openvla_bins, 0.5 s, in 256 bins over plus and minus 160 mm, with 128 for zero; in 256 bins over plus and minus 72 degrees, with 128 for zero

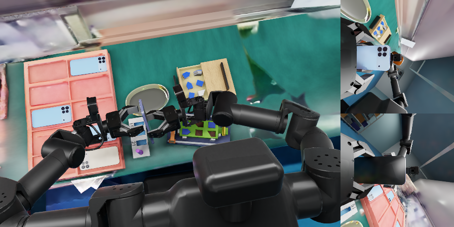R -87 48 973, -95 32 -7, -27 -64 72, 79. L -99 14 939, 96 -25 14, 27 63 -73, 95. Camera 1175, 0 -26 -97

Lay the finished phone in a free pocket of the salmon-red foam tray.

128 128 128 128 128 128 159 132 127 128 128 128 128 158
